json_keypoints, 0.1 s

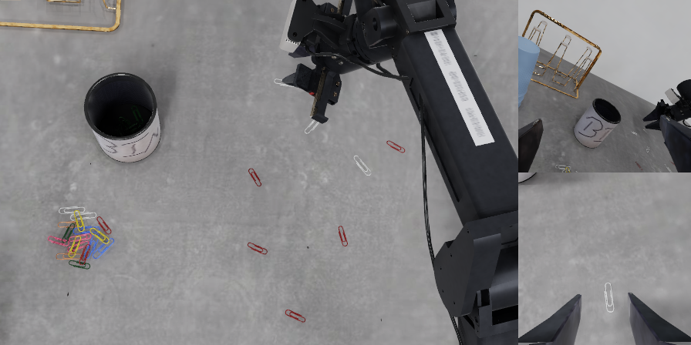R 514 -100 65, 13 50 -86, 97 -25 0, 35. L 220 254 220, 96 -25 -10, -15 -81 56, 88. Camera 154 -3 868, 27 -6 -96, 0 -100 6
{"right": {"points": [499.1, -159.7, 168.0, 487.4, -92.8, 65.4, 541.0, -106.5, 65.2]}, "left": {"points": [104.4, 284.3, 231.9, 211.8, 210.6, 250.4, 228.3, 298.2, 189.8]}}

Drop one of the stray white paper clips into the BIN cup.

{"right": {"points": [505.0, -166.3, 127.7, 484.6, -98.8, 26.8, 539.4, -105.5, 26.4]}}
